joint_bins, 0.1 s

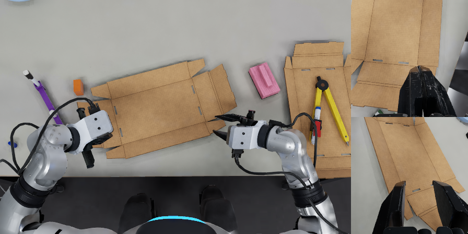R joints -16 -50 9 -17 12 8 62, 285 -88 121, 34 80 -50, 89 -9 45, 30. L joints -23 71 0 -31 -20 65 -76, 250 165 130, 27 -51 -81, -91 -41 -4, 0. Camera 60 6 938, 28 1 -96, 3 -100 0

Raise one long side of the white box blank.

123 128 133 126 127 131 130 91 129 131 128 129 128 126 125 0
